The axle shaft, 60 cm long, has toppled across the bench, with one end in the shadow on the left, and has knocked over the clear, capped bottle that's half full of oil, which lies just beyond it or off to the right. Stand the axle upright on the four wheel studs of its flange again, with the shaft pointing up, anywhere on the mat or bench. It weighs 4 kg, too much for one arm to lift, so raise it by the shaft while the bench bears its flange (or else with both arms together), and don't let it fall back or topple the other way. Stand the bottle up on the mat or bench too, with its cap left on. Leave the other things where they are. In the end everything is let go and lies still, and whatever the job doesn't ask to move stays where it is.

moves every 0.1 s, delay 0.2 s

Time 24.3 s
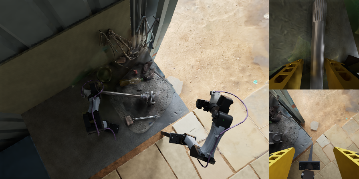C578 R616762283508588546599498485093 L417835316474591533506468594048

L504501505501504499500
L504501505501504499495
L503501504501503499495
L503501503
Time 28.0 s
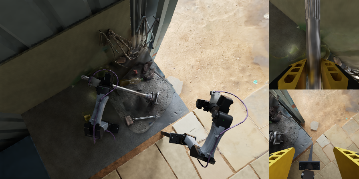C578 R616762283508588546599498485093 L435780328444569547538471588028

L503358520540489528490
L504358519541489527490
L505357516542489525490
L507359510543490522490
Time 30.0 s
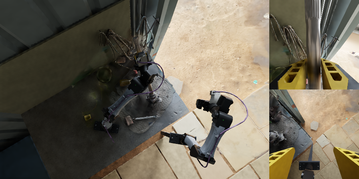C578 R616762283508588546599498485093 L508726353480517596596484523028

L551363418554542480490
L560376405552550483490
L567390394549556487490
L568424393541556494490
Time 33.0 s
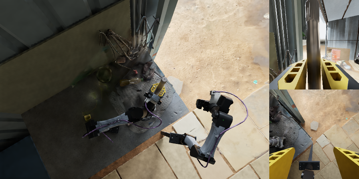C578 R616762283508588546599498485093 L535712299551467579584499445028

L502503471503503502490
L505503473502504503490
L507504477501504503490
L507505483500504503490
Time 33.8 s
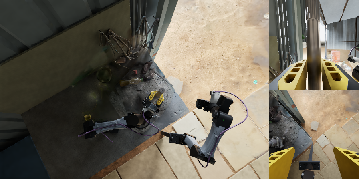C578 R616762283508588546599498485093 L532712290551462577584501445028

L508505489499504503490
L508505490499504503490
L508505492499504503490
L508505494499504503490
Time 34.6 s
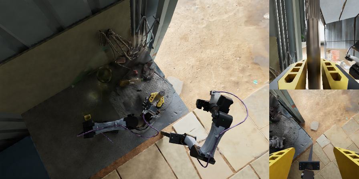C578 R616762283508588546599498485093 L533712287553462576583502444028

L506505500
L506505500
L505505501
L505505501
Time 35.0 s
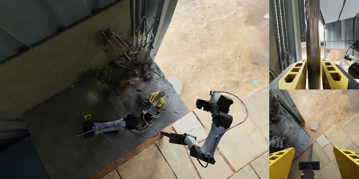C578 R616762283508588546599498485093 L533712287554463575582502443028

L505505501
L505505501
L505505501
L505505501
L505505501
L506505506
L507505510497500502490
L508504518496500502490
L509504524494499502490
L508504526494499501490
L507503524495499501490
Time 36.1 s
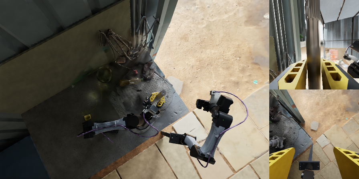C578 R616762283508588546599498485093 L534712288555465575581502441028

L505502518496499500490
L505501514
L505501509
L504500507
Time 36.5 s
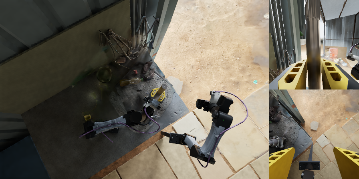C578 R616762283508588546599498485093 L535712294556469577581500442028

L503500507
L503500507
L503500507
L502500506
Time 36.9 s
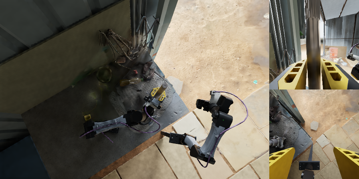C578 R616762283508588546599498485093 L536713295556470577581500442028

L501500504
L501500504
L501500504
L500500503
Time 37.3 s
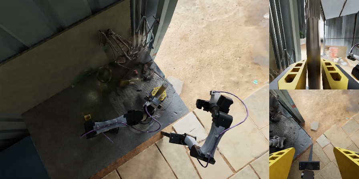C578 R616762283508588546599498485093 L536713295556470577581500442028

L499500502
L499500502
L499500502
L499500502
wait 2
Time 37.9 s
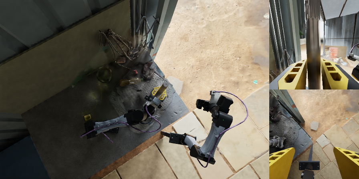C578 R616762283508588546599498485093 L537713296556470577581500442028

hold
hold
hold
hold
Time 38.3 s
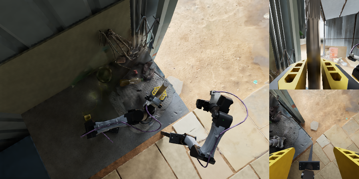C578 R616762283508588546599498485093 L537713296556470577581500442028

L499501501500500500540
L499501501500500500540
L498500501500499500540
L488484499501498495515
L483475499501498492510
L483475499501497491500
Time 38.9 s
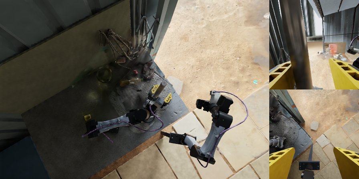C578 R616762283508588546599498485093 L541720296559475577580506440074

L483475499501497491500
L484476499501498492500
L486477499501498492500
L486485495501498495500
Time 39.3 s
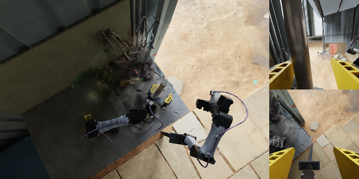C578 R616762283508588546599498485093 L540719296559475577580506440080

L488495492501498499500
L483513482501501508500
L478528473501503515500
L468548471502505524500
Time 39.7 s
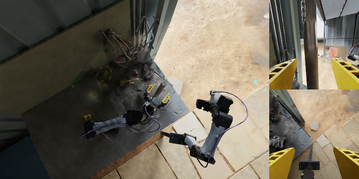C578 R616762283508588546599498485093 L535712294556470577581500442080

L463560473502506530500
L458575487502503536500
L458583495502502540500
L462591510499498545500
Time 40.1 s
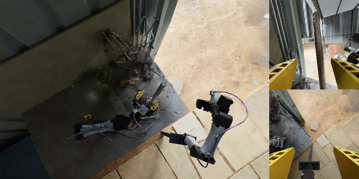C578 R616762283508588546599498485093 L518717286561474575579510439080

L465595522496494548500
L474594529492492549500
L480594530488492549500
L486589530484494548500
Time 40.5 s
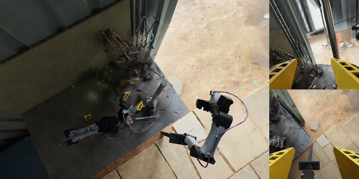C578 R616762283508588546599498485093 L499732289560491580577533446080

L488585530481495547500
L491577529478496544500
L491568527476497541500
L492563525474499538500
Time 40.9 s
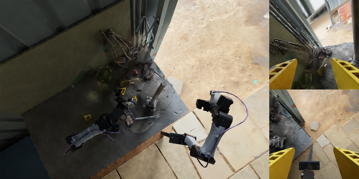C578 R616762283508588546599498485093 L492752300546523586566556450080

L491562525472499536500
L493564523470500535500
L493564521468501534500
L494563520466502532500
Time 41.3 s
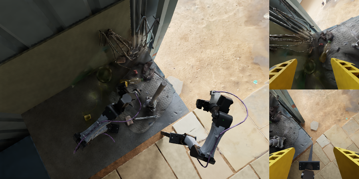C578 R616762283508588546599498485093 L491767312527555579549563440080

L493565520464503530500
L494570518462503529500
L494573516460504528500
L497577514460504526496
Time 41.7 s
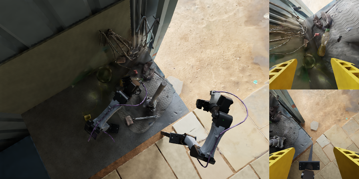C578 R616762283508588546599498485093 L492782324507579561533556424080

L496580512461504524500
L495575505465503520500
L493568500469503517500
L490552492476502513500
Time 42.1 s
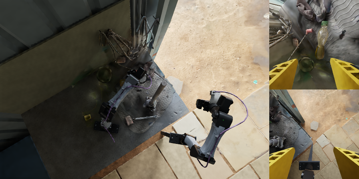C578 R616762283508588546599498485093 L495801336489593536522537410077

L489540489481501510500
L487528484484501508500
L488522484486501507500
L487521483487501507500
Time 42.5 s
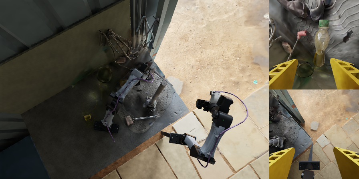C578 R616762283508588546599498485093 L497813340482596524519527406077

L487521483487501507500
L487521483487501507500
L487522483487501507500
L488519485488500506500
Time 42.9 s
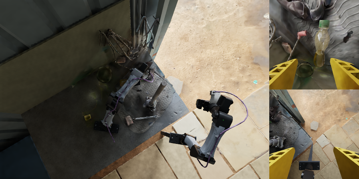C578 R616762283508588546599498485093 L497813340482596523519526405077

L490514487491500505500
L493506490494500503500
L496501494497500502500
L498501496
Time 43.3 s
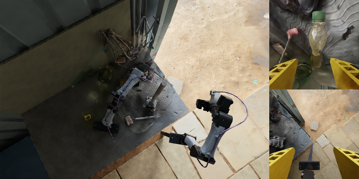C578 R616762283508588546599498485093 L494818337477596514517518403077

L499501498
hold
hold
hold
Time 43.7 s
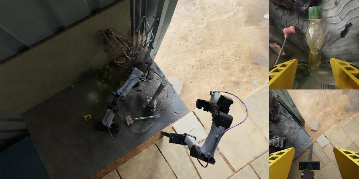C578 R616762283508588546599498485093 L493818336477596513517517403077

L494514500
L487528499
L486536502
L492531511504500497500
L502517518508501494500
L505512518508501495500
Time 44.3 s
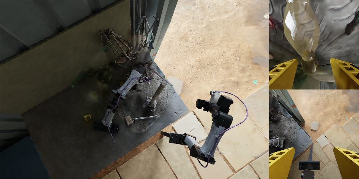C578 R616762283508588546599498485093 L488828332472596506517511402077

L505507513506501496491
L505503511505501497491
L504502509504500497500
L503502507503500498500
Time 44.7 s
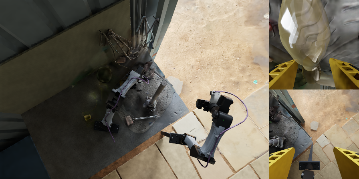C578 R616762283508588546599498485093 L488832335475596510517514403071

L502502506503500498500
L502501506503500498500
L501501505502500499492
L501499504502500499492
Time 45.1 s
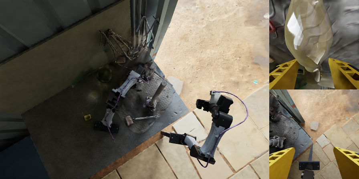C578 R616762283508588546599498485093 L488832335475596511517515403068

L501499502
hold
hold
hold
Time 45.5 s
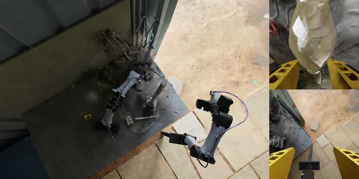C578 R616762283508588546599498485093 L488833337476596512517517403061

L500499500500500500492
L500498500500500500492
L500498500500500500495
hold
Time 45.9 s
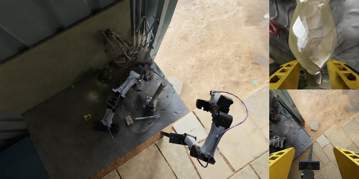C578 R616762283508588546599498485093 L488833337476596512517517403056

hold
hold
L500498500500500500460
L500499500500500500460
L500499500500500500461
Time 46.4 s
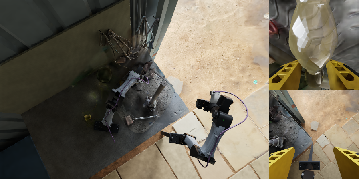C578 R616762283508588546599498485093 L488833337477596512517517403047

L500499500500500500462
L500499500500500500462
L500487498
L501474497498500499490
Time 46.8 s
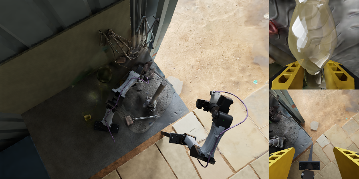C578 R616762283508588546599498485093 L488833337477596512517517403040

L506454498499500491490
L511435500501500483490
L514434506507499472490
L517436510512498463490
L516446509513498460490
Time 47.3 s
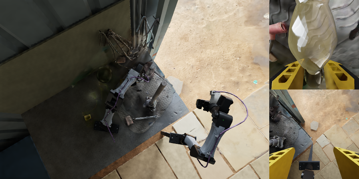C578 R616762283508588546599498485093 L490825336485598510519513403039

L516457508513498459490
L518463510514499459490
L521462513516499458490
L522457516519499457490
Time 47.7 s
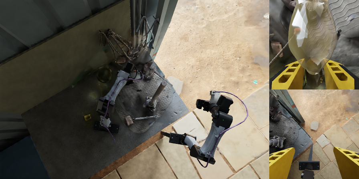C578 R616762283508588546599498485093 L489812336517597517530511405039

L522452519521499455490
L521450520523498454490
L520449521524498454490
L519450520526498454490
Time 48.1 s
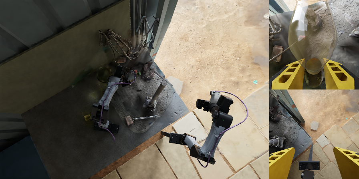C578 R616762283508588546599498485093 L489807336551582528539507408039

L518449520528499454490
L514455516529500456490
L511457513529500458490
L509464509526500465490
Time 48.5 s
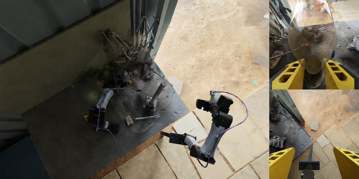C578 R616762283508588546599498485093 L490808337570559539547502412039

L507473507522500470490
L506486504514501478490
L504494502508501486490
L504484503509502490490
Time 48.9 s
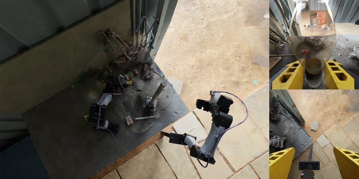C578 R616762283508588546599498485093 L490810337581534548552498414039

L504478504510502492490
L504479504509502494490
L504481503508502495490
L504483502508502495490
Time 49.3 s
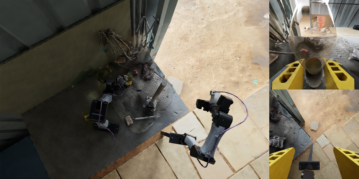C578 R616762283508588546599498485093 L490812337582529549552495415039

L504483502507502495490
L503485502507502496490
L502488502506501497490
L501491502506501498490
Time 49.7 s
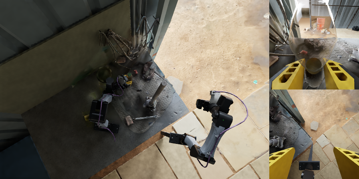C578 R616762283508588546599498485093 L491810337583526549552495414039

L501494502504500499490
L500497502
L500498501
L499500501
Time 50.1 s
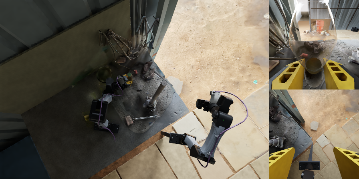C578 R616762283508588546599498485093 L491807337585522549550498414039

hold
hold
L499509500
L499517500
L500523500
